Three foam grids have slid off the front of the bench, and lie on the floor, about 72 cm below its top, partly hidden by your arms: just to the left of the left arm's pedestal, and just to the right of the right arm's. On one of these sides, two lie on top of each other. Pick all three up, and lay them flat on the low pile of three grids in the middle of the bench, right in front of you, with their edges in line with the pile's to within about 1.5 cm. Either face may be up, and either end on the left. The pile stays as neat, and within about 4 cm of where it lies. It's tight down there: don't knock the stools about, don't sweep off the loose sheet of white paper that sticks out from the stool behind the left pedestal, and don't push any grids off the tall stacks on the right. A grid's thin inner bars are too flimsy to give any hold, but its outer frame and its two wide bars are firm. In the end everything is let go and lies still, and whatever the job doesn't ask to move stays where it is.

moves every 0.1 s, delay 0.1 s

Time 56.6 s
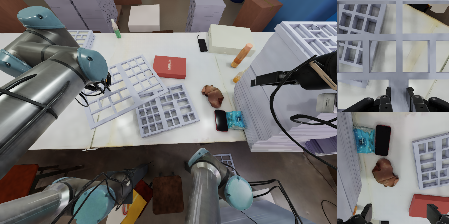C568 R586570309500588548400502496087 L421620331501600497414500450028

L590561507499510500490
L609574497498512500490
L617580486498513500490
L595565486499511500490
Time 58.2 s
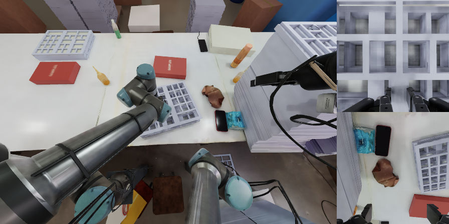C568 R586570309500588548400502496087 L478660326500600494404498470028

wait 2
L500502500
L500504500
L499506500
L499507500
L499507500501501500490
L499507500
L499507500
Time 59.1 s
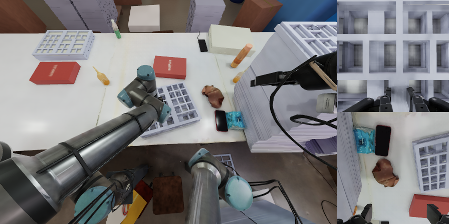C568 R586570309500588548400502496087 L478661325500600494404498471028

L499506500
L500505500
L500505500
L500504500
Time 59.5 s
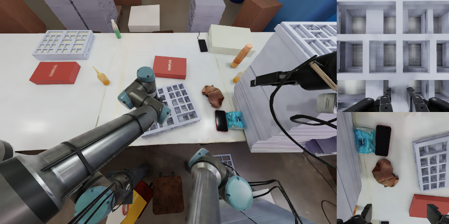C568 R586570309500588548400502496087 L478663325500600495404499471028

L500504500
L500504500
L500504500
L500504500
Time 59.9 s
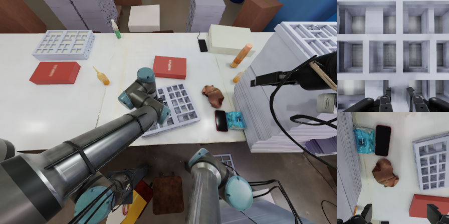C568 R586570309500588548400502496087 L478664325500600495404499471028

L500504500
L500504500
L500504500
L500504500
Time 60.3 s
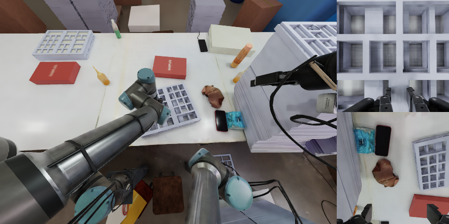C568 R586570309500588548400502496087 L478665325500600495404499471028

L500504500
L500503500
L500502500
hold
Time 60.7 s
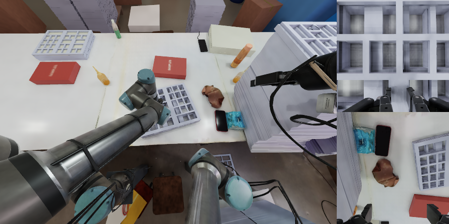C568 R586570309500588548400502496087 L478666325500600495404499471028

hold
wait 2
L500500500500500500519
L500500500500500500519
L500500500500500500519
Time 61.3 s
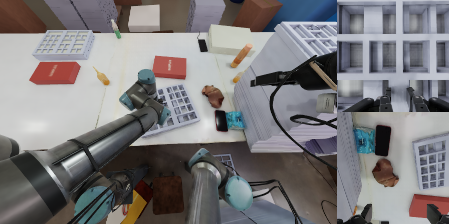C568 R586570309500588548400502496087 L478666325500600495404499471028

L500500500500500500519
L500500500500500500518
hold
hold
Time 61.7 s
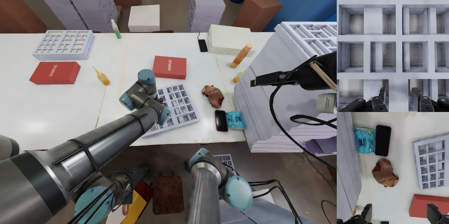C568 R586570309500588548400502496087 L478666325500600495404499471046

hold
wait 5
L500494500500500500514
L499488500500500500514
L497483500500500500514
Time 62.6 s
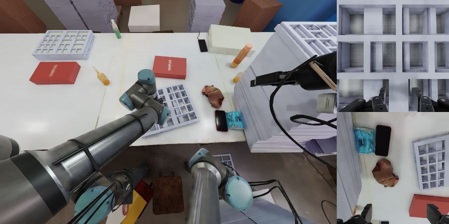C568 R586570309500588548400502496087 L478666325500600495404498471046

L494479500500500500514
L491478500500500500506
L489477499
L489477499
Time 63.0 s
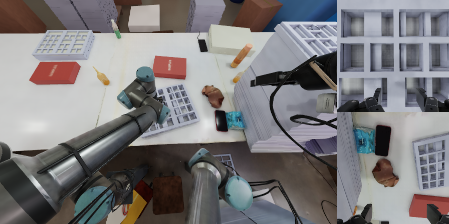C568 R586570309500588548400502496087 L477662325500600494404498471060

L487478499
L485479499
L483480499
L482481499
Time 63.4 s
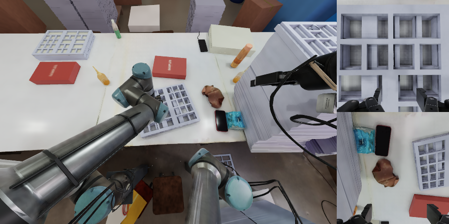C568 R586570309500588548400502496087 L474657324500600494404498471060

L481482498
L481482498
L481482498
L485485498
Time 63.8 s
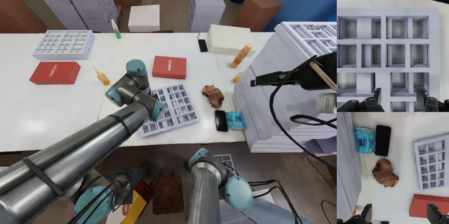C568 R586570309500588548400502496087 L469653324500600494404498471060

L484486499
L483486499501500500500
L482486498
L480486498
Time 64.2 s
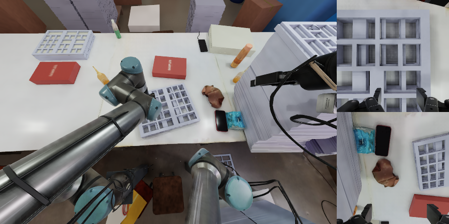C568 R586570309500588548400502496087 L466649324500600495404498471060

L479486497
L478486497
L478486497
L480487497
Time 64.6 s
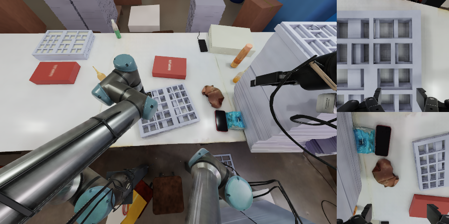C568 R586570309500588548400502496087 L461646323500600495404498471060

R512488485496500500500 L466477495501500500500
R525476470492500500500 L452468493
R537464456488500500492 L439459492
R544456446485500500492 L430452490502500500500
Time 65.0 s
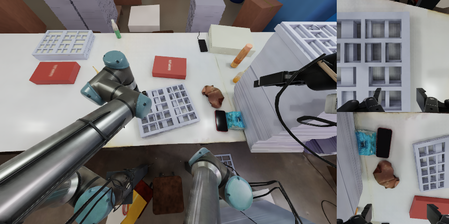C568 R588568306500589545400502496087 L453641322500600496404499472060

R548452441484499500488 L425449490
R536463454488499500488 L442460492
R537462453488499500493 L441459491
R538461451487500500492 L439458491
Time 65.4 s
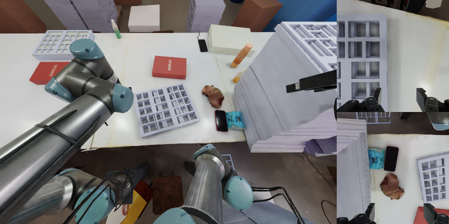C568 R599558293500594534400502495078 L437630320500600497404499472060

R543457446486500500494 L432454490502499500500
R547453442484500500492 L427451489
R537464454488500500492 L442461491
R538462453487500500494 L441460491
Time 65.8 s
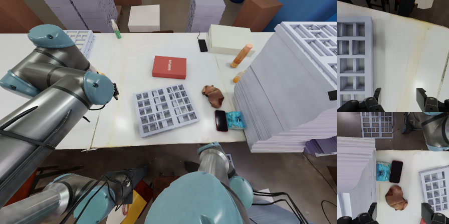C568 R609548281500597524400501495072 L422620318500600498404499471060

R539461451487500500492 L439458491
R543457446485499500495 L433454490
R544456446485499500493 L432454490501500500500
R543458447486499500493 L433455490
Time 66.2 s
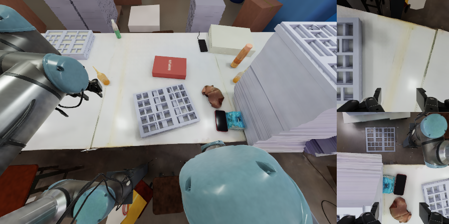C568 R619538270500599513400501495066 L407611316500600498404499471060

R535465457488500500494 L445463491
R527473466491500500500 L457471493
R518482477494500500500 L472481495
R511489486496500501500 L483488497
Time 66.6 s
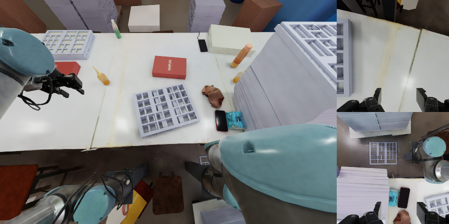C568 R627530259500600502400501494060 L394601314500600499404500471060

R506494492 L490493498
R503497496 L495496499
R501499498 L497498499
L498499499
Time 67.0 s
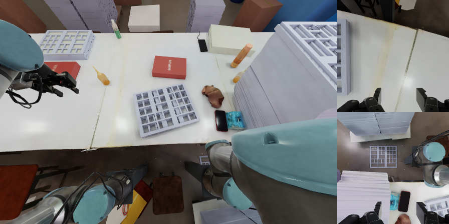C568 R629528256500600500400500494059 L391599313500600499404500471060

hold
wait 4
R503502500
R512507500
R527515499
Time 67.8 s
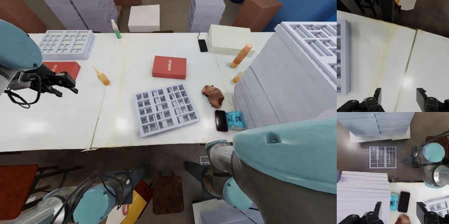C568 R630528256499600500400499494059 L390599313500600499404500471060

R544526497
R562538494
R578552489
R591566483
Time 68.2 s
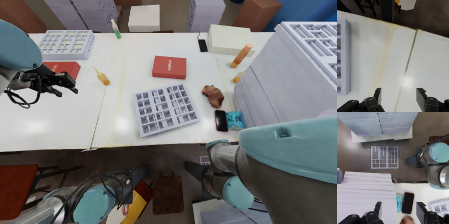C568 R639533255500600500400500494059 L390599313500600499404500471060

R600581475
R578566478
R580577471
R581590464
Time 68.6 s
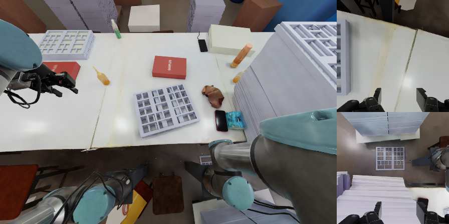C568 R661549251500600500400499494059 L390599313500600499404500471060

R564574470
R567590461
R566605452
R551587460
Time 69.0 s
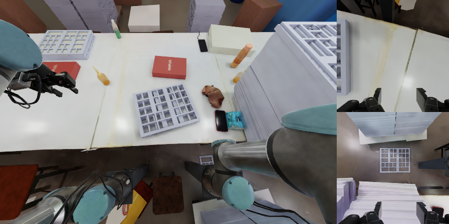C568 R678569243500600500400499494059 L390599313500600499404500471060

R550603451
R543615444
R532594454
R526608447
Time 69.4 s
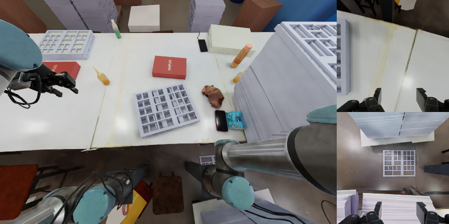C568 R691593231499600500400499494059 L390599313500600499404500471060

R516617443
R510594454
R501604450
R491610449
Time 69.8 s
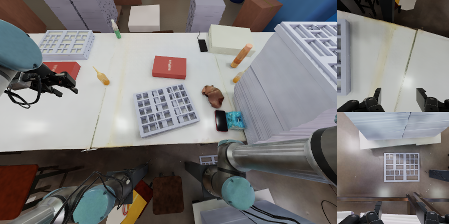C568 R696619219499600500400499494059 L390599313500600499404500471060

R480618447
R480594459
R471592462
R464588466
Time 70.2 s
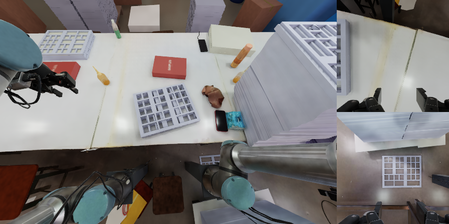C568 R693645207499600500400499494059 L390599313500600499404500471060

R457588469
R451585472
R449577478
R451566483
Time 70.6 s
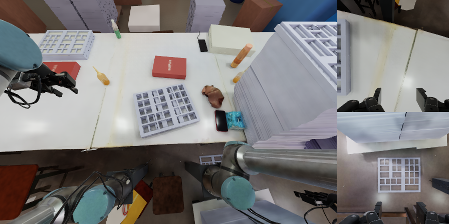C568 R684666199499600500400499494059 L390599313500600499404500471060

R456553489
R463541493
R472528496
R482517498
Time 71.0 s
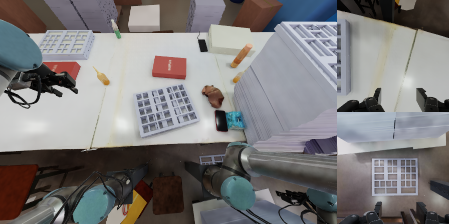C568 R673679196499600500400499494059 L390599313500600499404500471060

R490510499
R495505499
R497503500
R499501500
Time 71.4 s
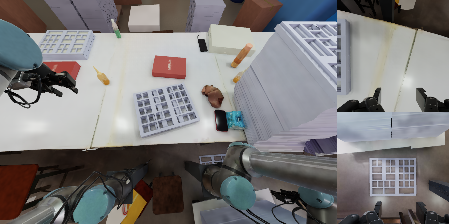C568 R670682195499600500400499494059 L390599313500600499404500471060

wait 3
R501501499
R505504497
R512509493
R521516487
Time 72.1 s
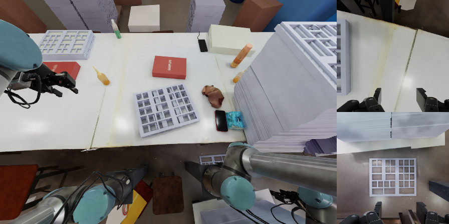C568 R670683195499600500400499494059 L390599313500600499404500471060

R530524482
R538534478
R544545474
R549556471
